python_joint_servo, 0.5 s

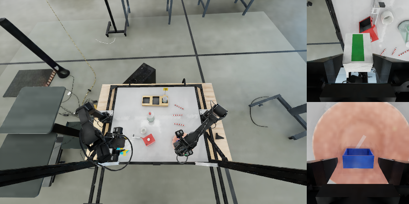R joints 43 105 75 -58 3 22, -222 -204 71, 2 3 -100, -94 -35 -3, 78. L joints -53 96 107 -82 -22 -48, -245 204 288, -2 -50 -87, 100 -4 0, 56. Camera -295 0 1026, 42 2 -91, 0 -100 -3
right.servo_j([0.751, 1.838, 1.313, -1.016, 0.045, 0.385])
right.gripper.move(0.078)
left.servo_j([-0.926, 1.673, 1.859, -1.425, -0.381, -0.834])
left.gripper.move(0.056)

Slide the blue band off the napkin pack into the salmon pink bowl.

right.servo_j([0.752, 1.812, 1.409, -1.145, 0.045, 0.384])
right.gripper.move(0.044)
left.gripper.move(0.015)
